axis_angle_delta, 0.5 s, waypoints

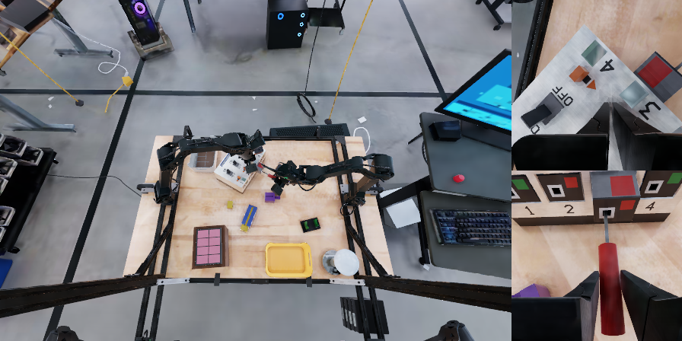R 101 -76 65, 32 56 -76, 87 -49 0, 18. L 188 41 119, 27 -25 -93, -94 -29 -19, 0. Camera -296 20 1054, 40 0 -91, 1 -100 0

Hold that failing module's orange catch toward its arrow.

right position: -0.2 -0.4 0.0; rotation: -0.50 0.66 -0.56 0.8; gripper: 0.4
left position: 0.2 -0.2 0.0; rotation: 0.40 0.78 -0.48 1.2
